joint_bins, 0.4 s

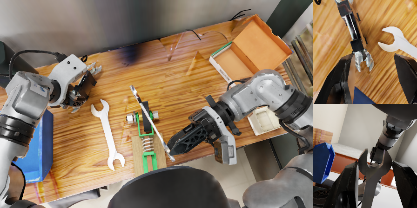R joints -41 -66 27 -12 -58 -71 -38, 147 -32 211, -32 95 -3, -30 -7 95, 39. L joints -93 59 -79 16 -48 57 -46, 359 150 92, 22 -29 -93, -83 -55 -2, 46. Camera 87 15 698, 30 -8 -95, -27 -96 0

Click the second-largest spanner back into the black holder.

128 128 128 128 128 128 128 0 128 121 135 141 119 141 137 152
